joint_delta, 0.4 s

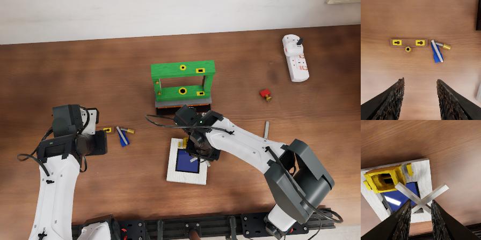R joints 41 103 66 -55 0 61, 228 -47 61, -3 -2 -100, -32 -95 3, 28. L joints 8 72 51 -50 2 7, 267 281 142, 35 1 -94, 1 -100 0, 48. Camera 27 34 909, 36 -2 -93, -6 -100 -1

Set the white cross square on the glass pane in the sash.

R567511528511496482493 L500500500500500500499
